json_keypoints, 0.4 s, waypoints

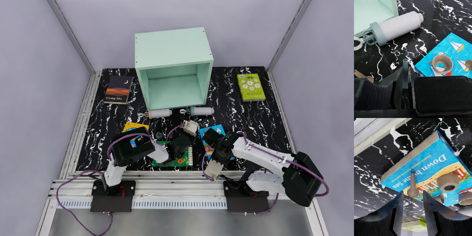R 153 -211 60, 6 -3 -100, 51 86 0, 28. L 286 -78 64, 86 -49 -17, -50 -87 -1, 9. Camera -170 -14 957, 51 3 -86, 1 -100 -2
{"right": {"points": [145.8, -206.5, 179.3, 140.7, -231.6, 59.6, 165.3, -189.8, 59.6]}, "left": {"points": [183.3, -19.2, 84.4, 278.7, -90.5, 63.5, 293.2, -65.3, 63.9]}}

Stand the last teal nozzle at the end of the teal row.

{"right": {"points": [144.8, -209.5, 179.8, 141.0, -236.3, 60.3, 166.1, -193.5, 60.2]}, "left": {"points": [182.1, -17.8, 67.2, 279.6, -85.3, 46.3, 290.3, -66.6, 46.6]}}
